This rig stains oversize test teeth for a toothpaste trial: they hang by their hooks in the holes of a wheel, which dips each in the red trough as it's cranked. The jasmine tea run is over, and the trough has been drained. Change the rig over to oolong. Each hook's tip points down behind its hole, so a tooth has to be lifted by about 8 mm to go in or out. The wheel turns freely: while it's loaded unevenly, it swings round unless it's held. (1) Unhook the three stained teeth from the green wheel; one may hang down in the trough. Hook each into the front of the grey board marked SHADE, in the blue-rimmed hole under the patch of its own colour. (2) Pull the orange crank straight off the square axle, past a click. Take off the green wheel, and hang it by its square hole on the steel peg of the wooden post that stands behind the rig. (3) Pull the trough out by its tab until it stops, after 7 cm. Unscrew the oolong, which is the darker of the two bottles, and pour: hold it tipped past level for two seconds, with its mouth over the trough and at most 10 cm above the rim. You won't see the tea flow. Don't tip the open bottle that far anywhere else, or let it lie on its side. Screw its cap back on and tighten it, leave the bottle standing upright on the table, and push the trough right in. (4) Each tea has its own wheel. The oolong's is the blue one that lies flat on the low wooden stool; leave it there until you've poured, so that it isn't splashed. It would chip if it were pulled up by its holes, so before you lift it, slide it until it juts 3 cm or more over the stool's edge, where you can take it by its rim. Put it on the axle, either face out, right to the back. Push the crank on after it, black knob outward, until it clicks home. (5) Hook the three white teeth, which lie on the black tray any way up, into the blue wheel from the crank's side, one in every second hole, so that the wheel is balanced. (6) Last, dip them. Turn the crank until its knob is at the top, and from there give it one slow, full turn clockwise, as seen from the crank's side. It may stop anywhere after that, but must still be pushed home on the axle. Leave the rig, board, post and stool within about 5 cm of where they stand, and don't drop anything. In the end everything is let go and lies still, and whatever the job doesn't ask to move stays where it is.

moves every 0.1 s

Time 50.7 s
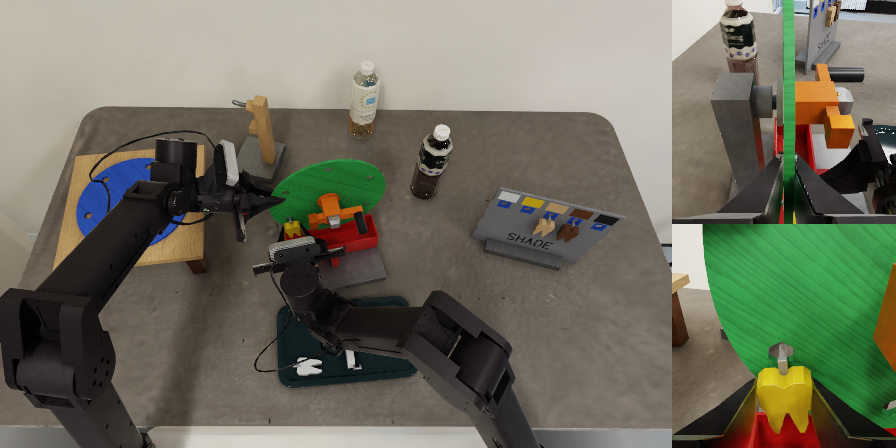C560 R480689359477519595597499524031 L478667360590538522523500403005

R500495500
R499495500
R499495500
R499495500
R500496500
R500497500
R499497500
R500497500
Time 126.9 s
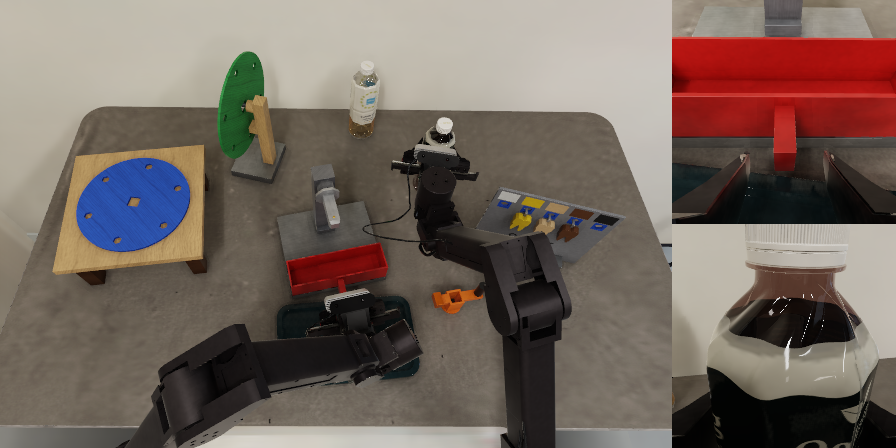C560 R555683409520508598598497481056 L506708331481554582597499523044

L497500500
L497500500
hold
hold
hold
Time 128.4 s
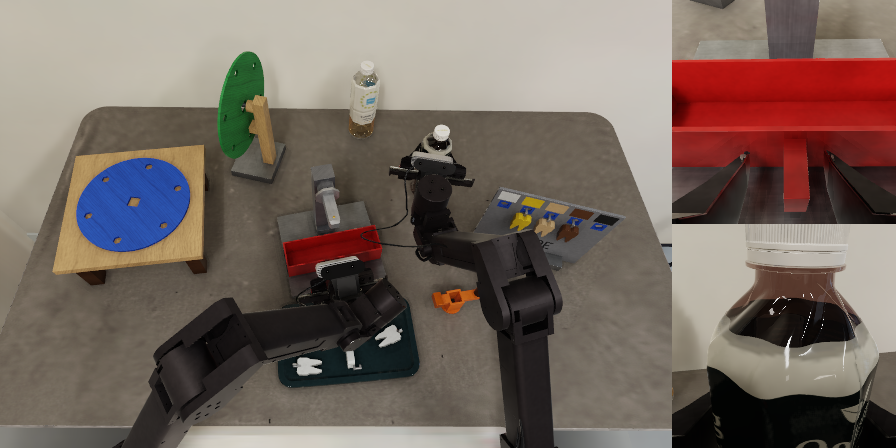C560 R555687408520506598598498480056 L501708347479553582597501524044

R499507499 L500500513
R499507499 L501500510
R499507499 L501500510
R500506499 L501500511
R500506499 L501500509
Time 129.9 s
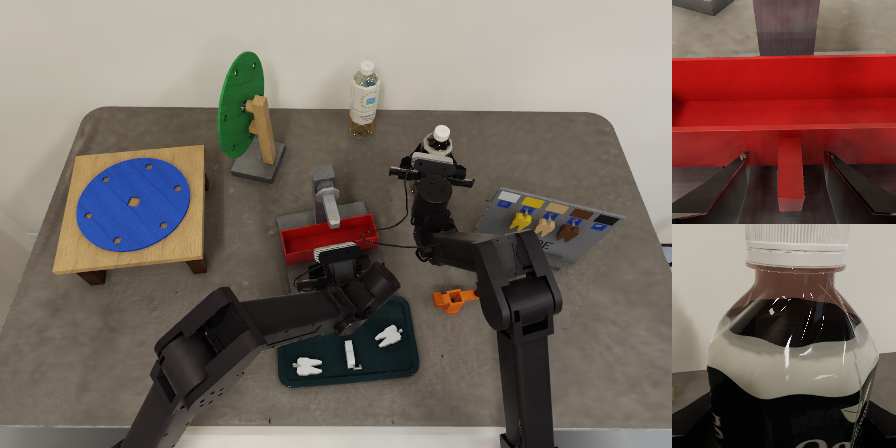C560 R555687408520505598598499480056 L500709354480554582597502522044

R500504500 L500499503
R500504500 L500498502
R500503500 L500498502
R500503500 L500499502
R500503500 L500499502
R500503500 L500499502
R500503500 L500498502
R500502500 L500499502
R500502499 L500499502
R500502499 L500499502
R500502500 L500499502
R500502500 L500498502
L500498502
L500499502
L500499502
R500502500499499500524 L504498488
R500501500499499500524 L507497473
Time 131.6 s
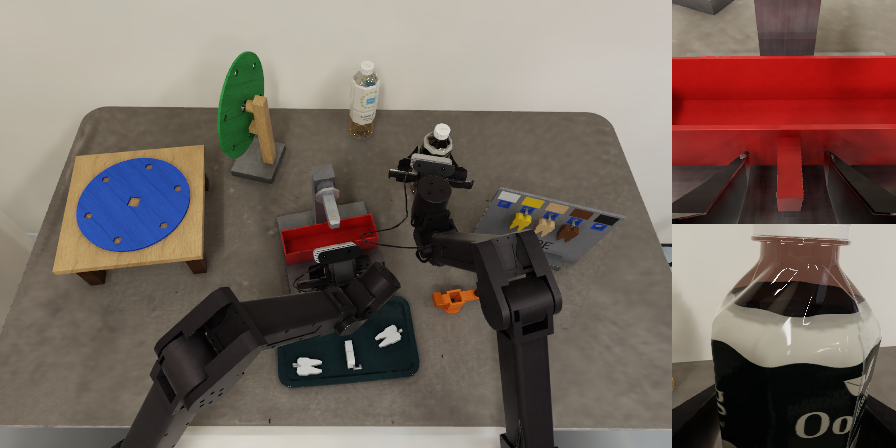C560 R554692407519511597598496481070 L500708353480553582597499524044

R500496500501500500516 L506497469
R501476503508501502500 L497490469494501501500
R501477503507501502500 L483481474489502501500
R501485502505500501500 L479478477488502500500
R499493493 L480481476486503501500
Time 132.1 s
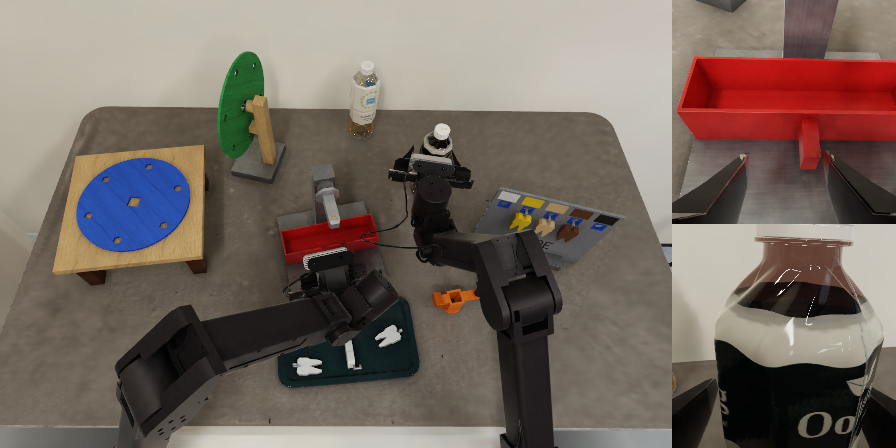C560 R554689408519508598598497481079 L497699343483560578597497523044

R498497486 L479483475484504501500
R496498482 L478479474484504501500
R497498487 L484488480488503502500
R498497485 L481490482488503502500
R498498480 L475486483486504501500
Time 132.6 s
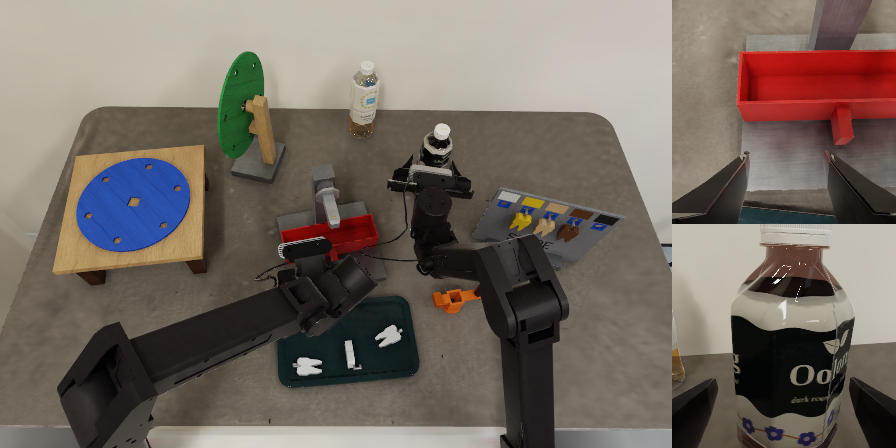C560 R553688400518508598598497482079 L488689337487574566598498520044

R497497480 L473481484487504501500
R498498479499499499500 L471486489487504501500
R500499476498499498500 L468491492487504501500
R500499478498498498500 L470492494489504501500
R501500478497497497500 L471496498491504501500
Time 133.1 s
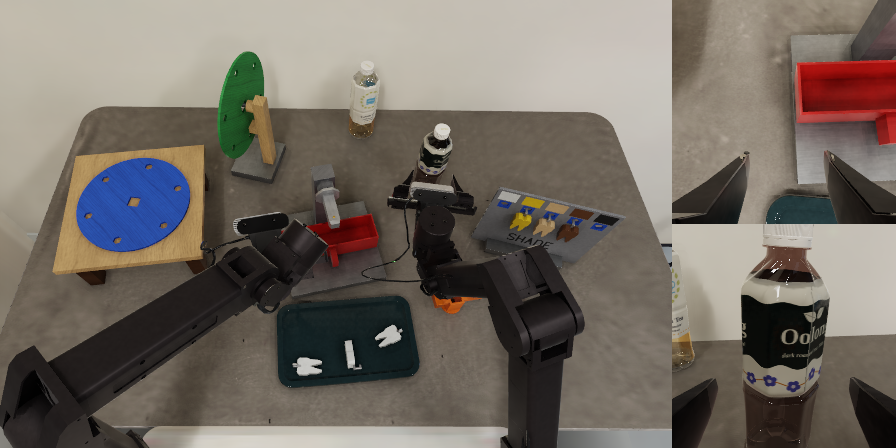C560 R553688389517510598599495484079 L474682337490583555598499519044

R504501477495496496500 L470499503491504501500
R505501476495495496500 L467500505491504501500
R503502485496496497500 L480501499493504502500
R502503488496497497500 L482500500494504501500
R501504486496496497500 L477501504493503500500
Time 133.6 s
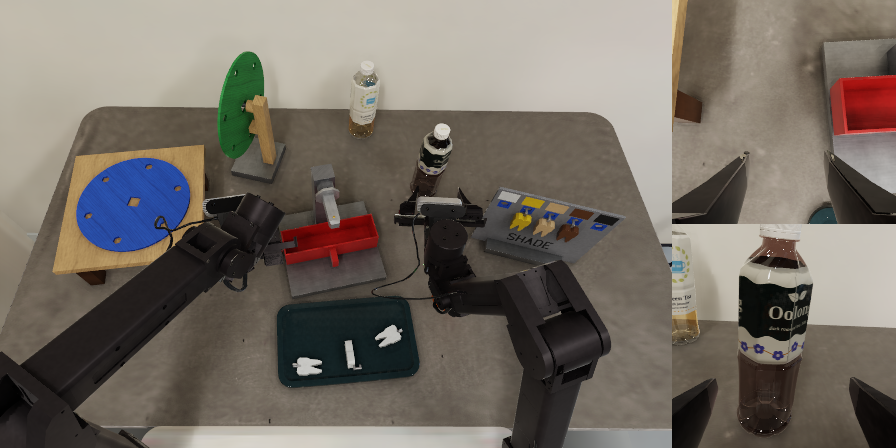C560 R554688381512515598599491489079 L462681342492587548598500517044

R502503484496496496500 L467501508493502500500
R502503489497497497500 L480502502494503501500
R501502492497497498500 L482502502494504500500
R501503492497497498500 L477502505493504499500
R501502491497497498500 L469502508493503500500
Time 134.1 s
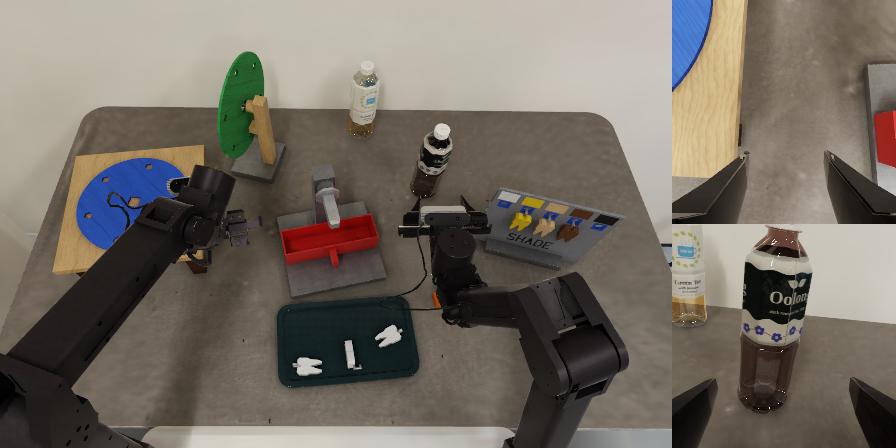C560 R555688376508519598599487495079 L446681350492590543598500519044

R501502494498498498500 L482502502494504500500
R501502494498498498500 L484502502493504500500
R501503492497497497500 L478501505492504499500
R501502491496497497500 L470502507492503499500
R501502494497498498500 L482503501494503499500
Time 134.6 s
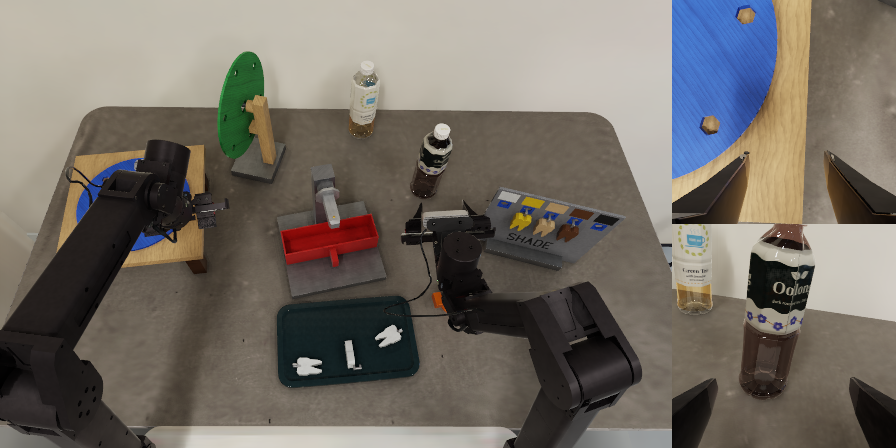C560 R555688373505522597599484499079 L432680356493593537598501518044

R501503494497497497500 L485503502494504499500
R502503492497496497500 L481501505493504498500
R501502491496496497500 L472501508492503498500
R501502494497497497500 L483502502493503499500
R501503494497497497500 L486503501493503499500
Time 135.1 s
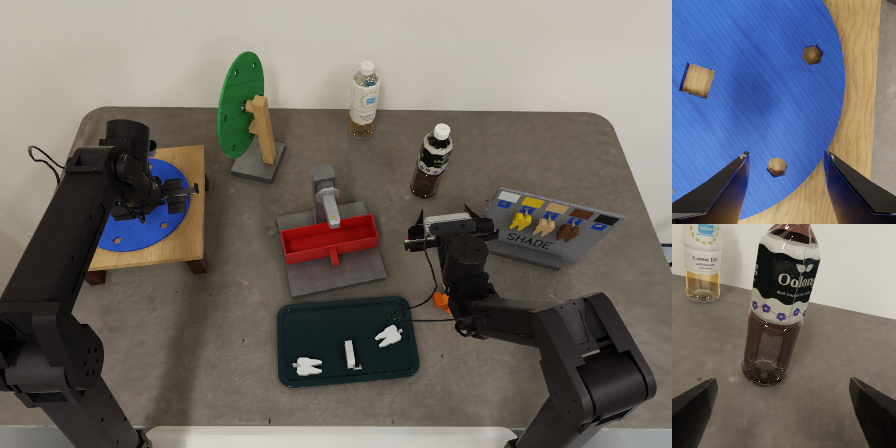C560 R556689370501526597598480504079 L419680362494595532598501517044

R501503492496496497500 L483502505492503498500
R501502491496495496500 L474502508492503498500
R500502493497496497500 L484503501493503498500
R500504491495495496500 L490503499493503497500
R501503488494493494500 L489502503493503497500
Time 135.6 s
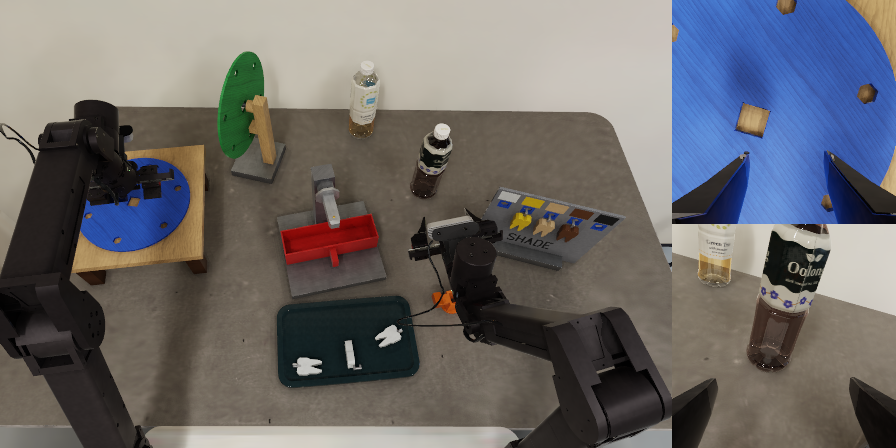C560 R556689366496531595596476512079 L407680369495596526599501517044

R502504486492491493500 L484503505493503497500
R501505486491490492500 L481504503492502498500
R500506485491489492500 L494503498493503497500
R500506484491489492500 L506504493494503497500
R501506484490488491500 L512502493496503497500
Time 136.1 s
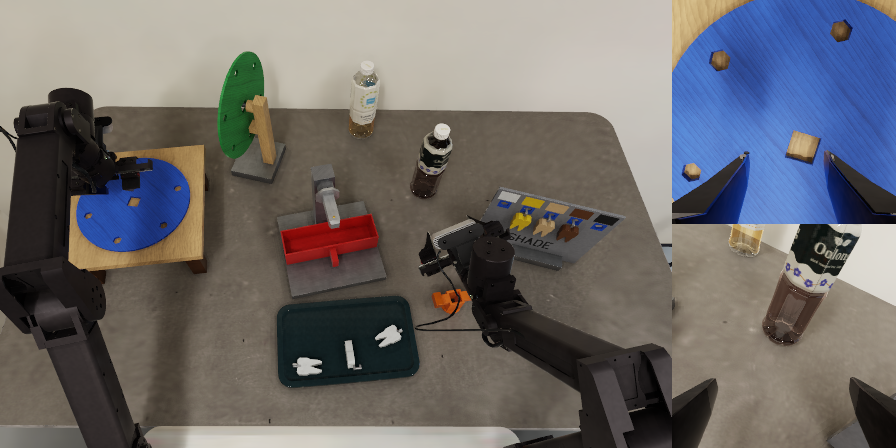C560 R557690360486544589590468530079 L398680372495598522599501517044

R501506485490488490500 L512502495497502497500
R500505485489487490500 L512502495497502498500
R500504485489486490500 L512502494497502498500
R500504484489486490500 L508502496498502498500
R500505483488485489500 L504501497
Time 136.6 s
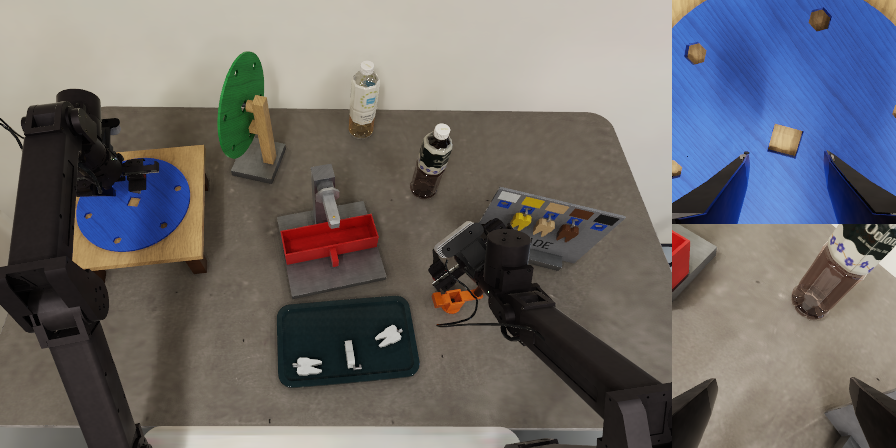C560 R558691353478561576576461553079 L401681371497598520599500514044

R500505483488484489500 L501500498
R500505483488484489500
R500505483488484489500
R500504483488484489500
R500504485489486490500
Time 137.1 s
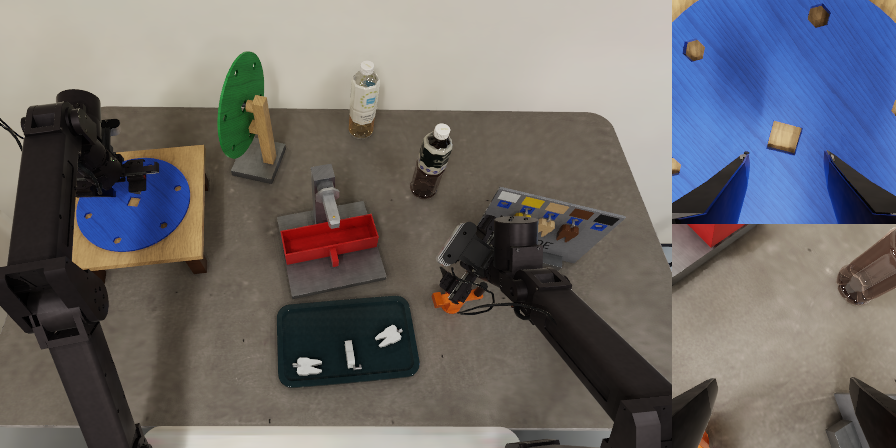C560 R558692347474577558554461575079 L401681371498598519599500514044

R500503486490488492500
R500503487491489493500
R500502487491489493500
R499502487491489493500
R499502487491489493500
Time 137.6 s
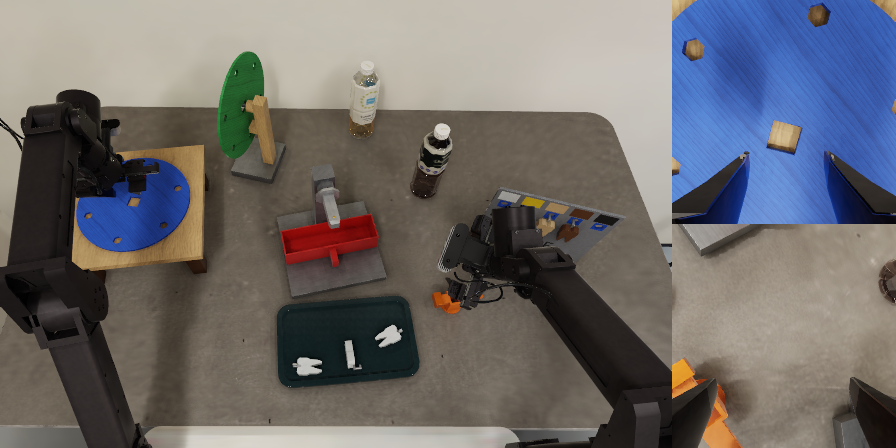C560 R559693343476587543536467587079 L401681370498598519599500514044

R499502487491489493500
R500502487492489493500
R501502488492489493500
R501502488491489492500
R501502487491489492500
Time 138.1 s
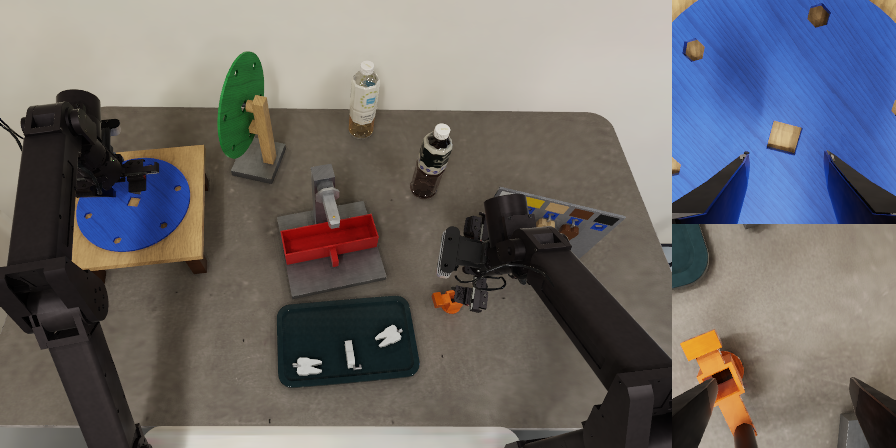C560 R559694339481594528518475595079 L401681371498598519599500514044

R501502486491489493500
R502502486491489493500
R501501487491489493500
R501501487491490492500
R502501486491490492500
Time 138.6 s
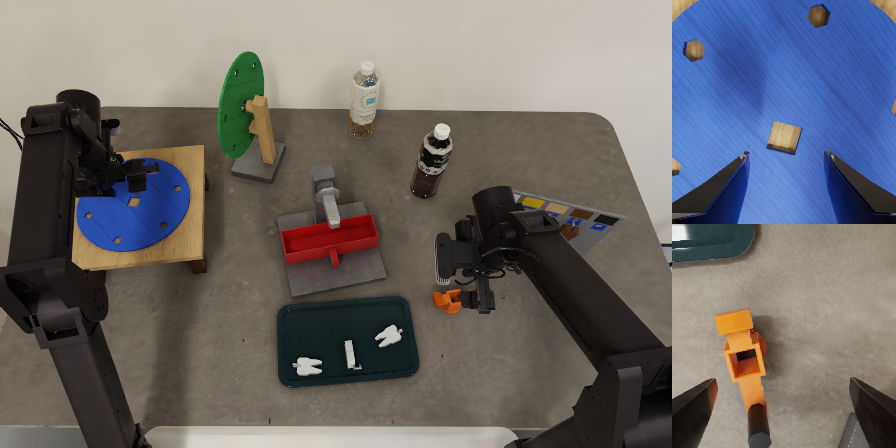C560 R560694335489598514500486599079 L401681371498598519599500514044

R502501486491490493500
R502501486491490493500
R501501489493493495500
R501501489493493495500
R502500488492491494500
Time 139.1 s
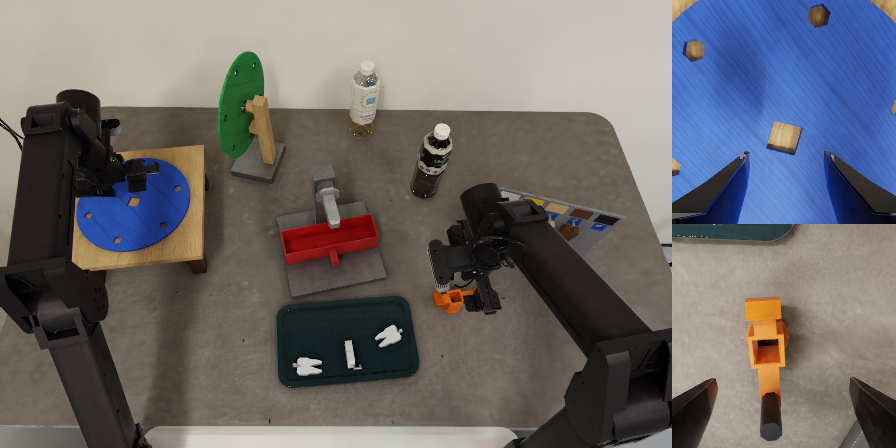C560 R561695332497600504486496599079 L401681371498598519599500514044

R501500489494493496500
R501500492496497498500
R500499495
R500499495
R499499495
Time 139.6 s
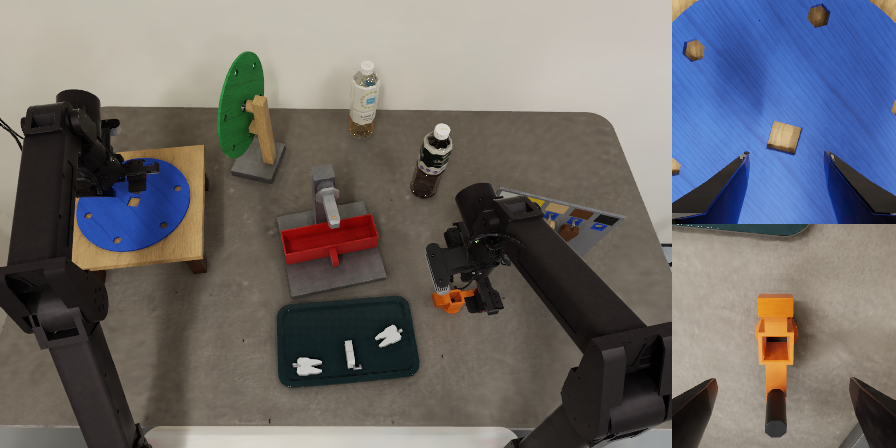C560 R561695331500600501483499598079 L401681371498598519599500514044

R500499495
R500499496
R499500498
R499500499
hold
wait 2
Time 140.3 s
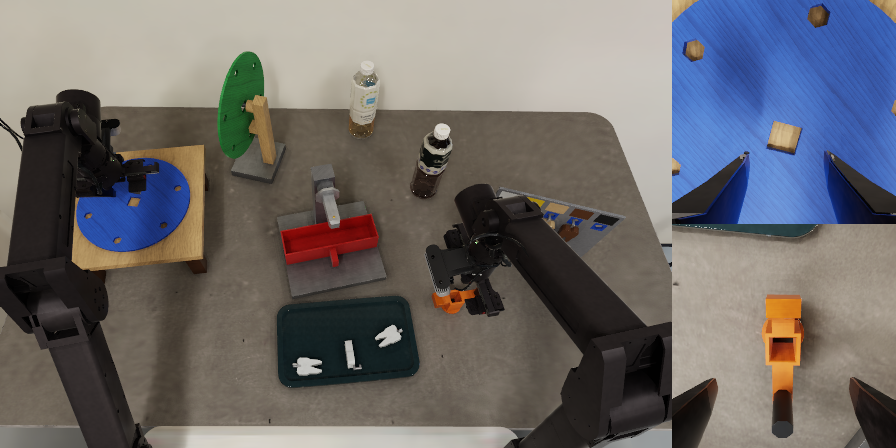C560 R561695330500600499482501598079 L401681371498598519599500514044

L499503501500500500460
L499506501500500501460
L499508501501500501471
L499508502501500501490
L498507504
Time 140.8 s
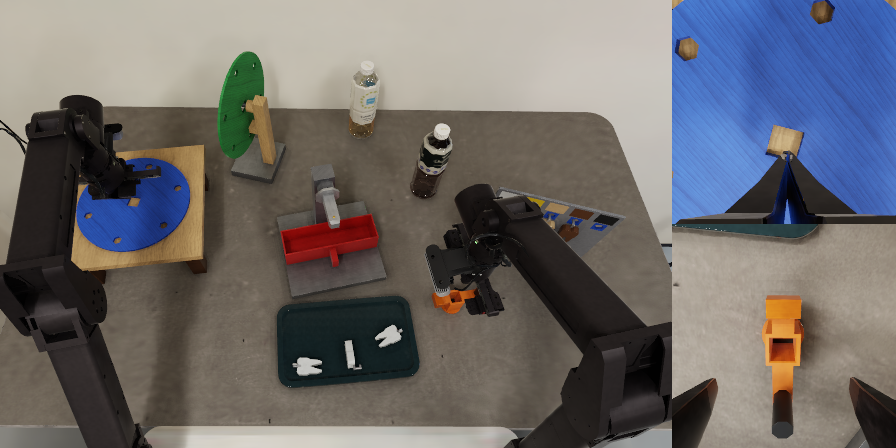C560 R561695330500600499482501598079 L401684371498598520599500514000

L498508503
L499510502
L499511501
L499510501
L499509501
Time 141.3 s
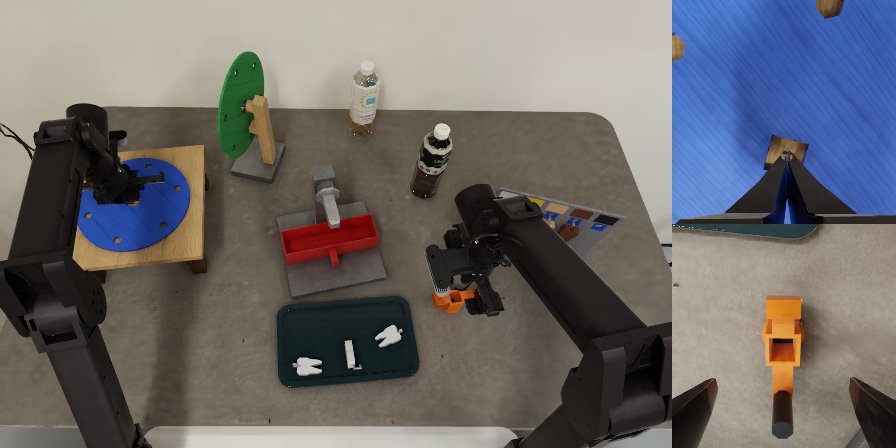C560 R561695330500600499482501598079 L401689371498598519599499514000

L499505501
L499501501
L500503495498500501500
L501505489496500501500
L502505482492500500500
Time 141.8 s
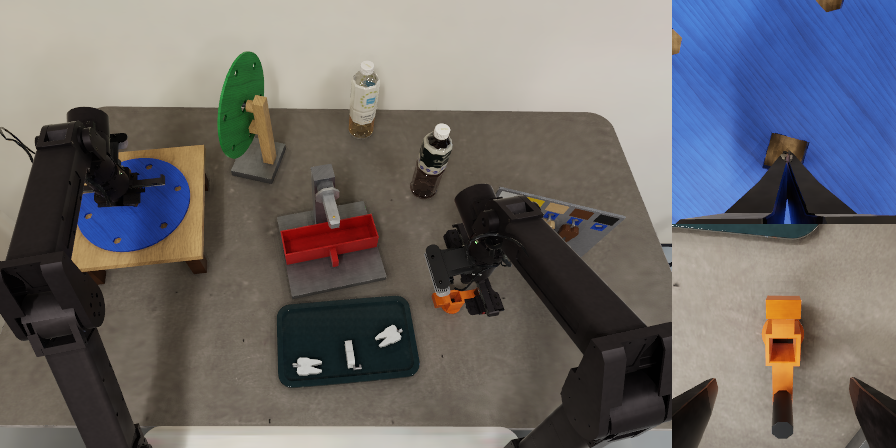C560 R561695330500600499482501598079 L401689370498598520599500514000

L503505476489500499500
L504505470486500499500
L504505468486500499500
L502504477490500500500
L502504479491500500500
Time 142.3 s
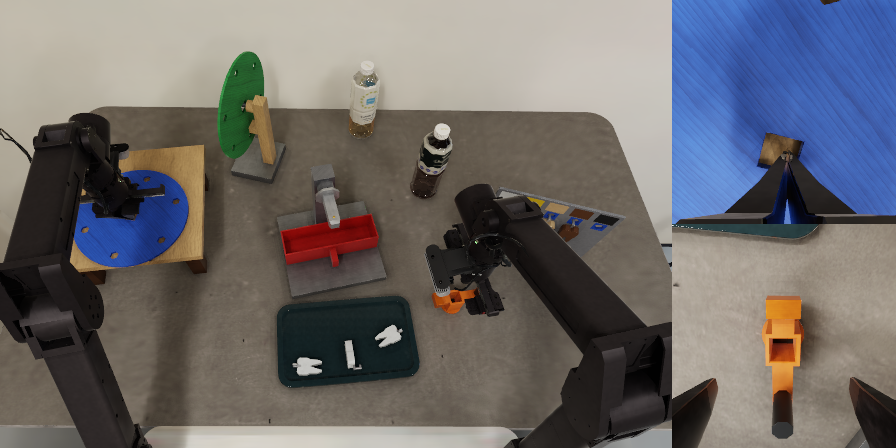C560 R561695330500600499482501598079 L402690362499600509599500514000

L501504479492499500500
L502504477492499500500
L501504483494500500500
L500504486495500500500
L500504486496500500500
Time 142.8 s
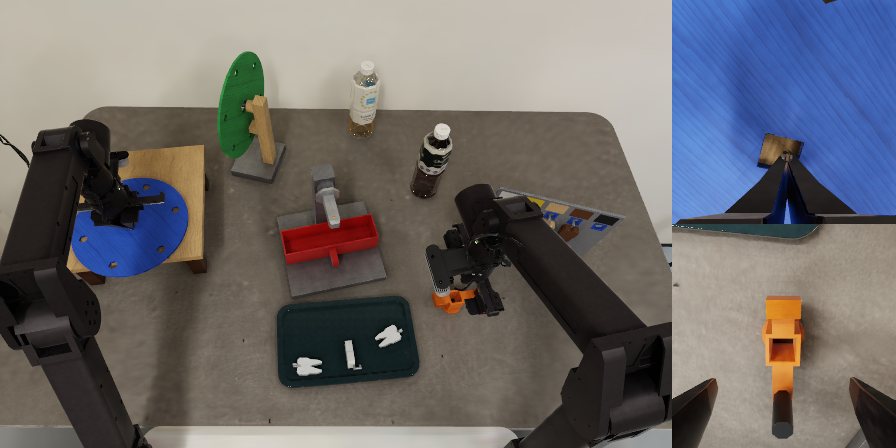C560 R561695330500600499482501598079 L403690357500600505599500514000

L501504485496500500500
L501504485496500500500
L501504486496500500500
L501504487496500500500
L500504490497500500500
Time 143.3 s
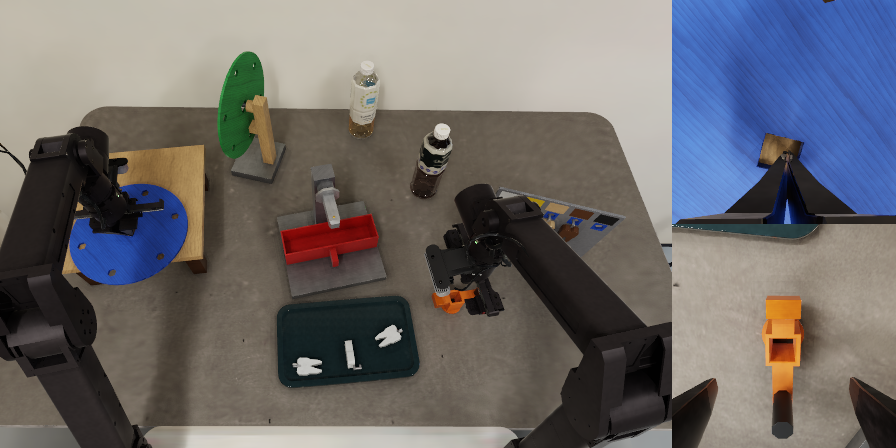C560 R561695330500600499482501598079 L404690353500600504599500514000

L500504492497500500500
L500503493496500500500
L499504493496499500500
L500504493496499500500
L500503494497500500500
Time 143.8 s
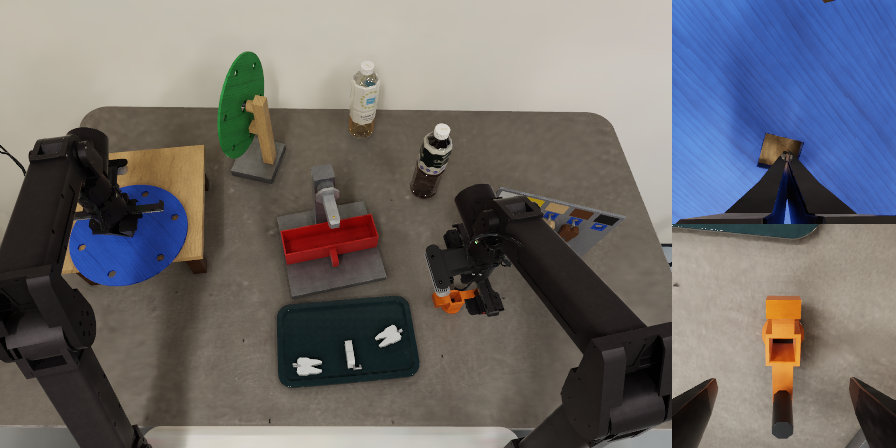C560 R561695330500600499482501598079 L404690353500600504599500514000

L499503494497500500500
L499503494497500500500
L500503495
L500503495
L499503495
L499503495
L500502495
L499502495
L499502495
L500502497
L500502498
L499502498
L500502498
L500502498
L500502498
L499502498
L500502498
L500502498
L499502498
L500500501
L501497505
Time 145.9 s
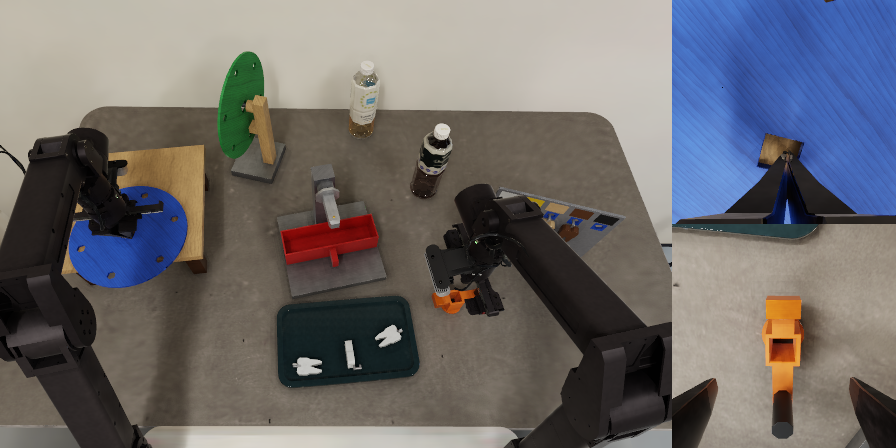C560 R561695330500600499482501598079 L404690352500600501599500514000

L500491505
L500486505
L499478503503500500500
L499471503506499500500
L497476494511496496500
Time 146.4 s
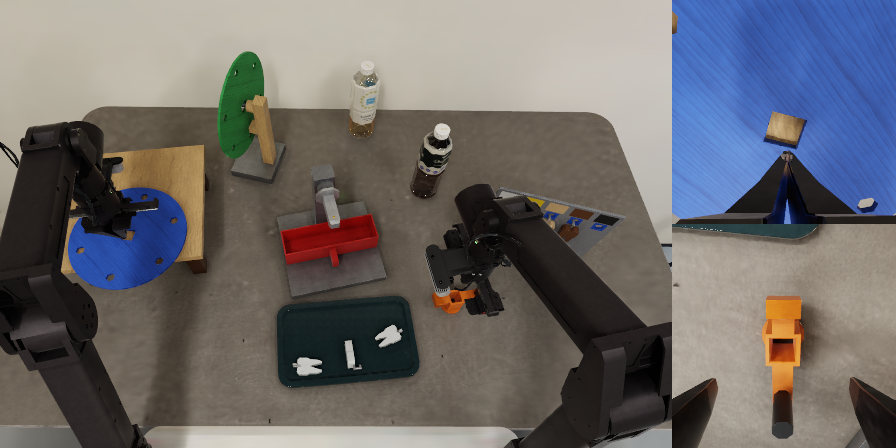C560 R561695330500600499482501598079 L403685348501600496599500515000

L497481485514493493500
L496487483517492491500
L497491486519492490500
L497491489519492490500
L497490491518493491500
